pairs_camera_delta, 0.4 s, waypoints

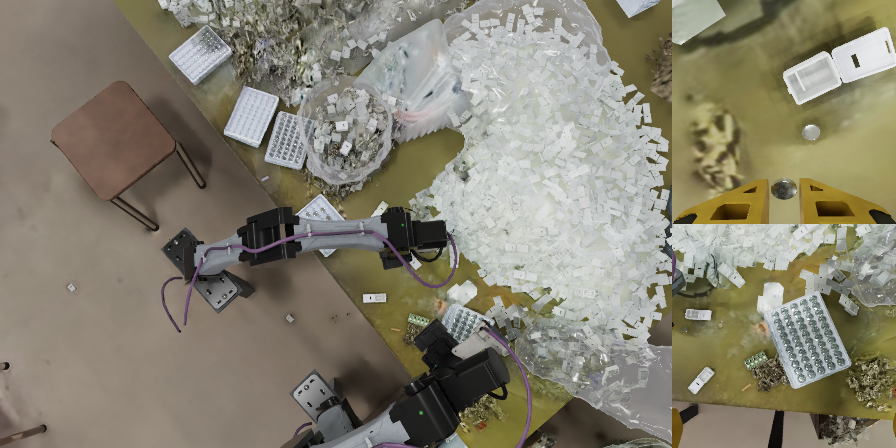R 223 225 1012, 36 -19 91, 69 71 -13, 93. L 130 58 1313, 5 17 98, 19 97 -18, 9. Camera 1357, 0 -19 -98

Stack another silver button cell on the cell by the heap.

R: position x=+0 y=+0 z=+0 | L: position x=+8 y=+13 z=+6 rotation rx=-0.5 ry=-1.9 rz=-0.6 grip=-5
